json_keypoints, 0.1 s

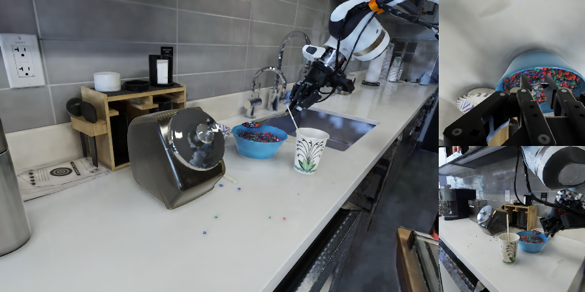R 465 -384 124, 40 32 -86, -65 76 -2, 22. Camera 327 482 342, 38 -84 -39, -90 -43 7
{"arm": {"points": [417.0, -422.3, 227.8, 478.3, -400.3, 124.8, 450.7, -368.1, 124.1]}}

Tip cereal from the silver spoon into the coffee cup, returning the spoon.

{"arm": {"points": [381.2, -408.3, 275.1, 434.6, -378.9, 171.3, 422.3, -363.2, 171.3]}}
